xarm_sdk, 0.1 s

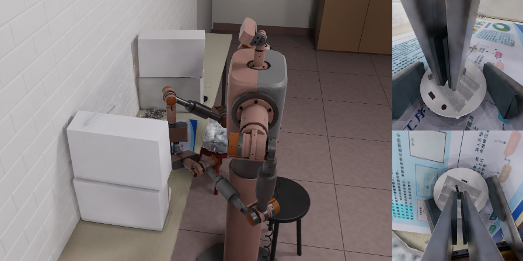R 370 -111 31, 1 1 -100, -97 -26 -1, 4. L 368 -112 20, 54 -76 -36, -82 -58 0, 64. Camera 23 1491 1279, 12 -82 -56, -99 -14 0
right.set_servo_cartesian([369.7, -111.1, 30.9, -179.4, 0.5, -74.9])
right.set_gripper_position(42)
left.set_servo_cartesian([368.0, -112.4, 19.9, 179.9, -68.7, -54.6])
left.set_gripper_position(693)

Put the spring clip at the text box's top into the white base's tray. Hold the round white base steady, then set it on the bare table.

right.set_servo_cartesian([369.2, -112.5, 24.6, -179.8, 0.6, -75.0])
right.set_gripper_position(16)
left.set_servo_cartesian([368.0, -112.6, 19.8, 180.1, -68.7, -54.8])
left.set_gripper_position(647)
